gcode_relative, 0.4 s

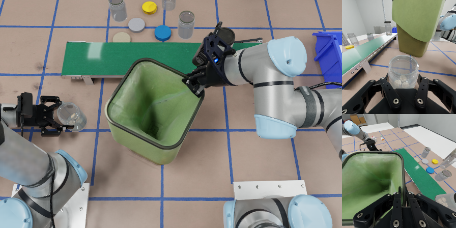R 374 -76 274, 29 54 -79, 88 -47 0, 13. L 347 312 61, 16 -88 -45, -98 -18 0, 76. Camera 0 -5 926, 38 -3 -93, -2 -100 3

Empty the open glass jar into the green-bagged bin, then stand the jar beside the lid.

T1 G91 G1 X-0.2 Y0.5 Z0.6 A0.0 B0.0 C0.0 S0.2
T2 G91 G1 X9.1 Y-2.0 Z24.5 A0.5 B0.4 C-3.3 S34.9
